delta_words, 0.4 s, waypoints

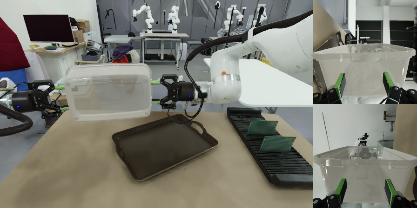R -15 283 631, -100 2 2, 2 100 -4, 74. L -327 286 580, 94 1 34, -1 -100 5, 74. Camera 515, 1 47 88, 100 -1 0

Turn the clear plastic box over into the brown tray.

R right 54 up 4 away 14 tipnear 21 cw 7 tipright 7 close 1 L right 85 up 1 near 1 tipnear 22 ccw 15 tipright 2 close 1
